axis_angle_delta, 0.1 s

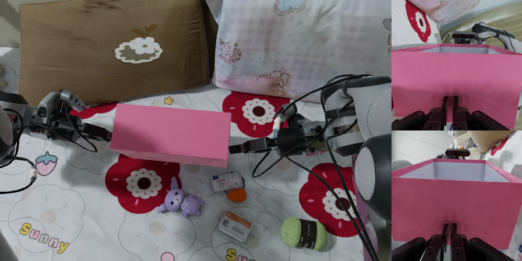R 442 -37 172, -22 97 -7, 30 -1 -95, 8. L 452 275 162, -9 -99 -8, -27 -5 96, 10. Camera 65 29 990, 46 4 -89, 9 -100 0

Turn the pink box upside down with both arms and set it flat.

right position: -0.5 4.2 0.9; rotation: 0.14 0.80 -0.58 18.0; gripper: 0.8
left position: -2.5 1.3 1.8; rotation: -0.25 0.83 0.50 18.1
